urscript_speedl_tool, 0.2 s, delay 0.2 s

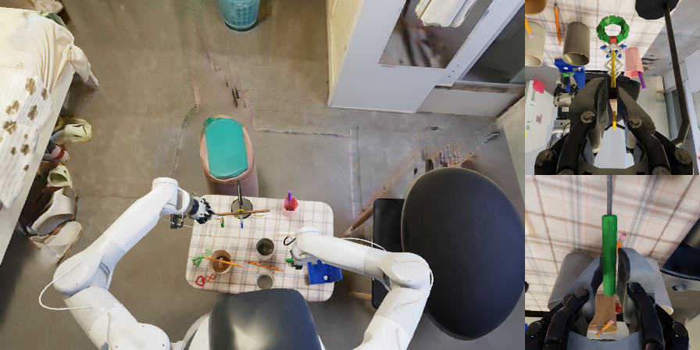R 146 1331 255, -8 100 -2, 12 -1 -99, 13. L -164 1187 390, 50 87 4, -8 0 100, 8. Camera 1433, 2 91 42, 100 -2 0

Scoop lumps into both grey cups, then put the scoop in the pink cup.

speedl(in_tool([0.027, -0.003, 0.042, 0.02, -0.04, 0.02]), a=5) # right
rq_move(255) # right
speedl(in_tool([0.000, 0.000, 0.000, 0.00, 0.00, 0.00]), a=5) # left
rq_move(255) # left
